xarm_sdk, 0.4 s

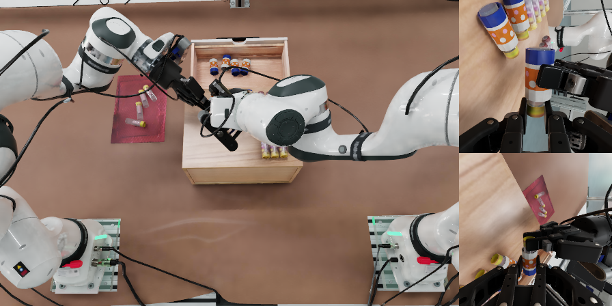R 371 72 292, 57 40 -72, 42 61 67, 28. L 342 104 287, -52 -75 -41, -21 -35 91, 22. Camera -50 27 1046, 32 2 -95, -1 -100 -3
right.set_servo_cartesian([371.0, 72.4, 291.7, 137.0, 10.1, 135.9])
right.set_gripper_position(273)
left.set_servo_cartesian([341.8, 103.8, 286.6, 114.0, 1.2, -34.4])
left.set_gripper_position(208)

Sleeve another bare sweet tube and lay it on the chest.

right.set_servo_cartesian([369.5, 72.7, 291.0, 137.1, 10.1, 136.1])
right.set_gripper_position(0)
left.set_servo_cartesian([340.8, 103.8, 285.9, 114.1, 1.2, -34.4])
left.set_gripper_position(344)
